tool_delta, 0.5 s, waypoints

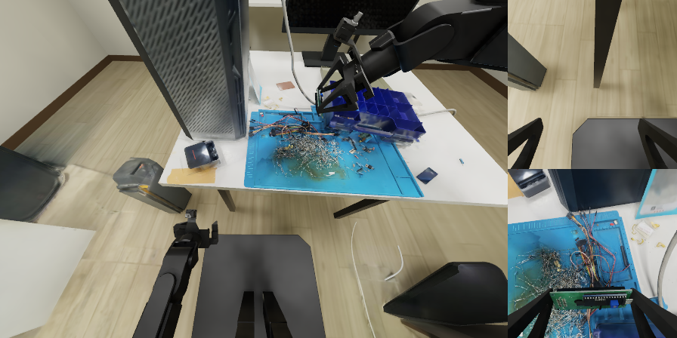R 172 220 332, -62 77 14, 21 -1 98, 79. L -194 581 89, 0 76 65, 100 0 -1, 99. Base. Camera 349, 0 87 50, 100 0 0

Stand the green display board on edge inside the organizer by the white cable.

R448617462498551503489 L500500500500500500500
